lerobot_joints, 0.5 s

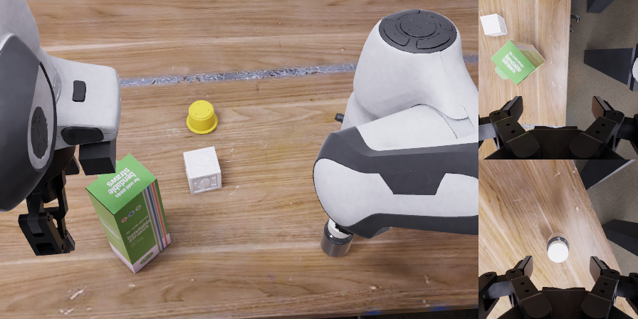R joints 2 -7 20 -151 5 144 92, 396 -93 153, 0 1 -100, -88 48 1, 70. L joints 1 -40 1 -153 -1 113 46, 334 255 313, 1 -2 -100, -100 -1 0, 85. Camera 23 97 872, 54 -4 -84, -8 -100 0
{"right_j1.pos": 1.8, "right_j2.pos": -6.8, "right_j3.pos": 20.2, "right_j4.pos": -150.6, "right_j5.pos": 4.7, "right_j6.pos": 144.2, "right_j7.pos": 91.6, "right_grip.pos": 83, "left_j1.pos": 1.0, "left_j2.pos": -40.1, "left_j3.pos": 0.6, "left_j4.pos": -153.3, "left_j5.pos": -0.5, "left_j6.pos": 113.5, "left_j7.pos": 45.9, "left_grip.pos": 100}

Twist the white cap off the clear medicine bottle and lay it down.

{"right_j1.pos": 1.5, "right_j2.pos": -3.1, "right_j3.pos": 20.7, "right_j4.pos": -149.5, "right_j5.pos": 1.9, "right_j6.pos": 146.4, "right_j7.pos": 95.7, "right_grip.pos": 83, "left_j1.pos": 1.0, "left_j2.pos": -40.1, "left_j3.pos": 0.6, "left_j4.pos": -153.3, "left_j5.pos": -0.5, "left_j6.pos": 113.5, "left_j7.pos": 45.9, "left_grip.pos": 100}
